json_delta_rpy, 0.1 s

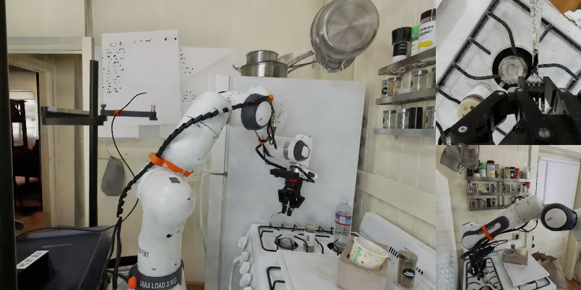R 547 299 111, -23 -9 -97, -28 96 -2, 27. Camera -8 -597 479, 24 97 -8, 97 -24 5

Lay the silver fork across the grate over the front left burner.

{"arm": {"position": {"x": -1.0, "y": 3.0, "z": -4.0}, "grip": 0.00}}
